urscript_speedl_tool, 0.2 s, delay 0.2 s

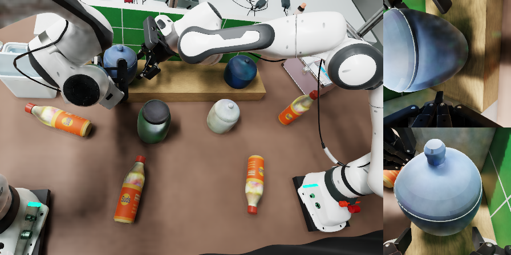R -51 687 594, -64 76 -11, -16 0 99, 90. L -168 672 533, -10 70 71, 11 71 -69, 0. Camera 815, 21 86 46, 97 -23 0

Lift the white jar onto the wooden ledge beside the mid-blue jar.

speedl(in_tool([-0.091, -0.072, -0.212, 0.01, -0.05, 0.02]), a=5) # right
rq_move(0) # right
speedl(in_tool([0.137, 0.017, -0.191, -0.01, 0.09, 0.06]), a=5) # left
rq_move(255) # left
